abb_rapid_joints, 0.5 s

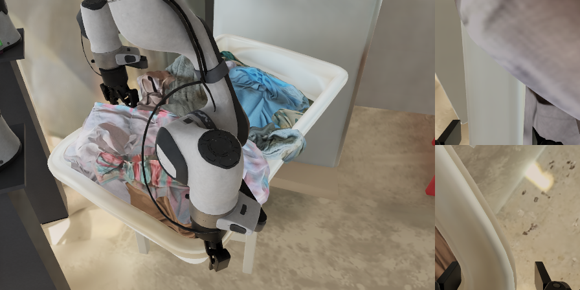R joints -18 52 -18 -114 46 151 -79, 411 -634 170, -2 14 -99, 9 -99 -14, 72. L joints -37 46 -2 -128 51 182 -124, 340 -68 180, 8 -12 -99, 56 -82 14, 68. Camera 250 -1094 901, 28 70 -65, 93 -36 1
T_ROB_R: MoveAbsJ [-18.2,51.8,-18.4,-113.7,46.1,150.5,-79.4], vmax, fine, tool0;
T_ROB_R: g_MoveTo 71.6;
T_ROB_L: MoveAbsJ [-36.6,46.1,-1.8,-127.8,51.5,181.9,-124.4], vmax, fine, tool0;
T_ROB_L: g_MoveTo 67.8;

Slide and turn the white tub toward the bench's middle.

T_ROB_R: MoveAbsJ [-18.2,51.8,-18.4,-113.7,46.1,150.6,-79.4], vmax, fine, tool0;
T_ROB_R: g_MoveTo 71.4;
T_ROB_L: MoveAbsJ [-36.3,46.1,-2.0,-127.9,51.4,181.6,-124.2], vmax, fine, tool0;
T_ROB_L: g_MoveTo 67.0;
